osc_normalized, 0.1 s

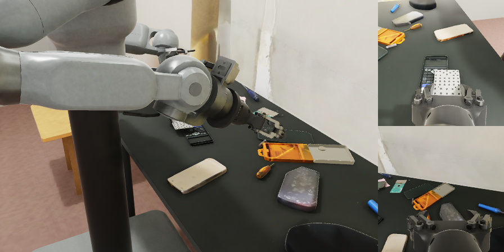R 303 -342 218, 79 19 -58, 26 -97 3, 89. L 297 100 34, -12 -71 -70, -99 17 0, 65. Camera -190 -913 637, 40 78 -49, 89 -46 0

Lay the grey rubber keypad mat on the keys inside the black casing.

[0.000, 0.000, 0.000, 0.000, 0.000, 0.000, -1.00, 0.045, -0.044, -0.008, 0.000, 0.000, 0.000, -0.33]
